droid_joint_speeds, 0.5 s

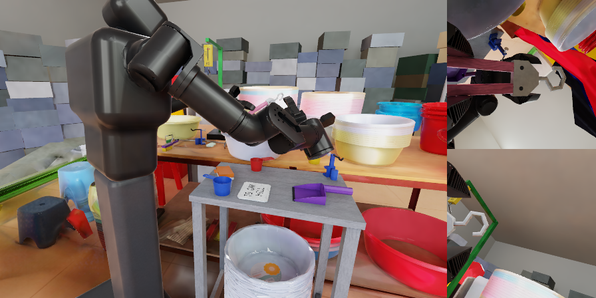R joints -50 -27 21 -44 -88 45 68, 634 -192 283, 41 73 55, 62 22 -75, 61. L joints -57 23 -39 -77 89 55 -19, 550 -80 239, 16 -98 -15, -63 -22 75, 50. Camera -275 -706 360, 68 68 -28, 71 -71 0

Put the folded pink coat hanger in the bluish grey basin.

[0.01, -0.01, 0.00, 0.00, 0.01, 0.00, 0.02, 0.36, 0.00, 0.00, 0.00, 0.00, 0.00, 0.00, 0.00, 0.90]
